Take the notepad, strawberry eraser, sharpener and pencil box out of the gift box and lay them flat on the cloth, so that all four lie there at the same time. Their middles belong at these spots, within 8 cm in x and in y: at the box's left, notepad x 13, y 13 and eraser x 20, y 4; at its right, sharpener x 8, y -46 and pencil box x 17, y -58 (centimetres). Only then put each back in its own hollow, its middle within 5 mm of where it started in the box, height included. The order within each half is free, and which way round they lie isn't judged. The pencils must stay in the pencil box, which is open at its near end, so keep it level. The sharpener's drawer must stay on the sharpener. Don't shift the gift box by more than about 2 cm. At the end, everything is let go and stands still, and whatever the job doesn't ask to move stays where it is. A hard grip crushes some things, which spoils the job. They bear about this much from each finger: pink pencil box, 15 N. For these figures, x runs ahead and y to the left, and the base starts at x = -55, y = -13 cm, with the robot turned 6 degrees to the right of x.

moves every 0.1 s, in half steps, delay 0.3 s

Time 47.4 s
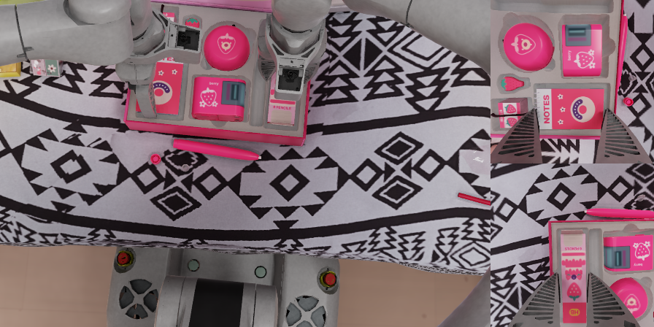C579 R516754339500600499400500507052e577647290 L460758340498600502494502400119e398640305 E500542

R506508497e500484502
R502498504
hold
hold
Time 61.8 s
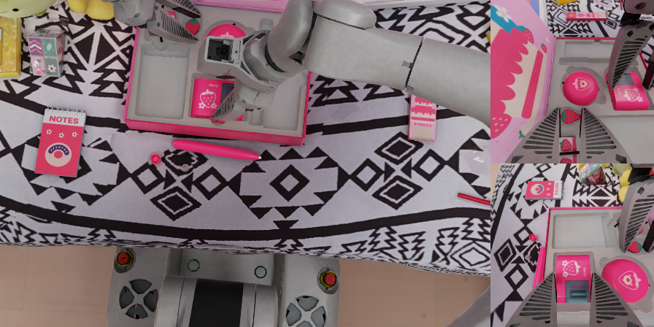C579 R487755332461592503506500600065e583661282 L476755365553585497493500400037e397640304 E500542

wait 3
R500500500502500498495 L500500500500502500495
R500500500502500498495 L500500500500502500495
R500500498500500500491 L500500498500500500491
R500500500498500500495 L500500498500500500495
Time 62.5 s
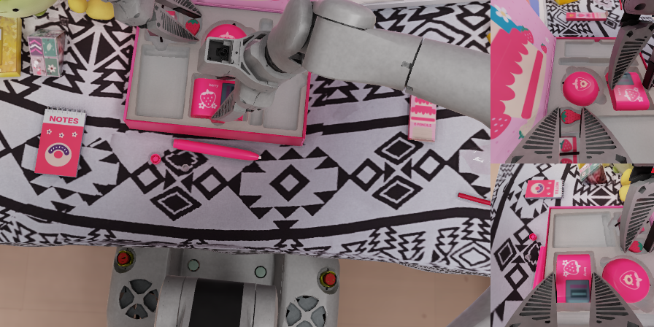C579 R487756332462592503506499600064e583661282 L476756365553585497493501400036e397640304 E500542

R500500500500500500495 L500500500500500500495
R500500500500500500495 L500500500500500500495
R500500500500500500506 L500500500500500500506
R502492500 L500492500
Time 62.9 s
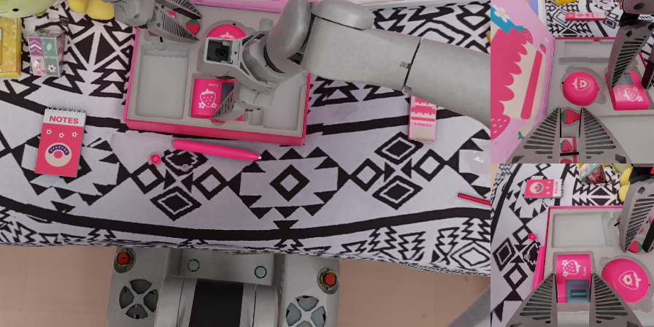C579 R487756332462592503506499600063e583661282 L476756364553585496492501400035e397640304 E500542

R502484500 L500484500
R500480500 L498480502
R500476502 L498480502
R500484502 L500486500
R500490504 L502492500
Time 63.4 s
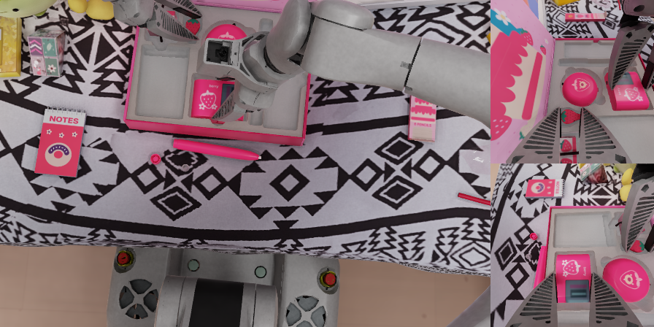C579 R487755331462592503506499600063e583660282 L476754364553585496492501400035e396639304 E500542

R500494504 L502496500
R498494502
R498494502 L502496500
R500494504 L502496500
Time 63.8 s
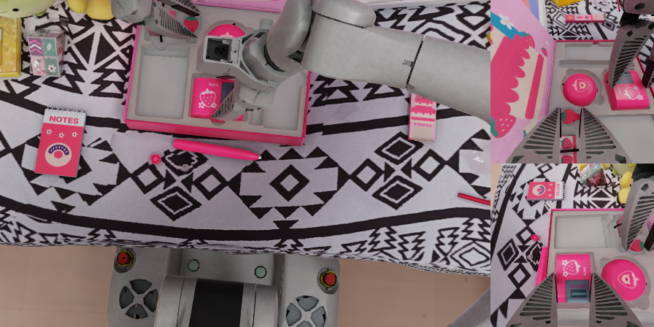C579 R487753331462592503506499600063e583659282 L476753364553585497492501400035e396638303 E500542

R500496502
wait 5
R500478500 L493490493
R500456500 L485480487
R504436502 L467474475500504500500
R508428501 L452472465
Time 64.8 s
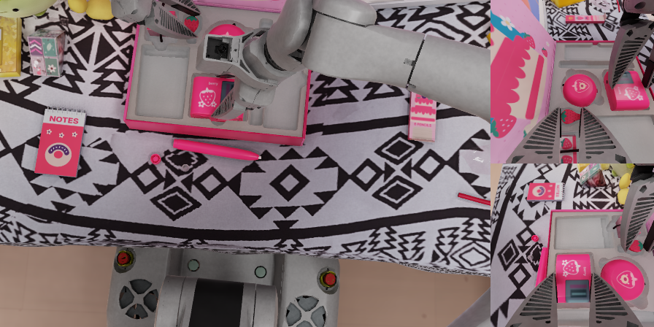C579 R487752331462592503506499600063e584658283 L476752364553585496492501400035e395638303 E500542

R534446497500498500500 L440482458500506500500
R559470490500496500500 L433494452502508502500
R591490485502494500500 L424500445502508502500
R609498481502494500500 L417498438502508500500
